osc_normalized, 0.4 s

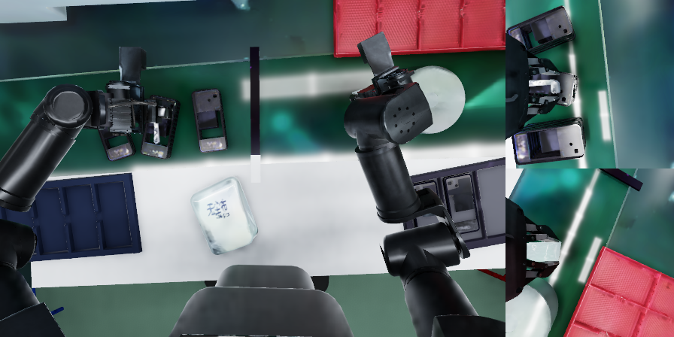R 387 -246 45, 16 8 -98, 43 -90 -1, 41. L 346 277 47, 4 -1 -100, -4 -100 1, 46. Camera 276 -8 861, -9 5 -99, 0 -100 -5

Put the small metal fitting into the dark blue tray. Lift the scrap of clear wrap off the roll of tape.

[0.000, 0.000, 0.000, 0.000, 0.000, 0.000, 0.44, -0.001, 0.002, 0.015, 0.000, 0.000, 0.000, 0.72]
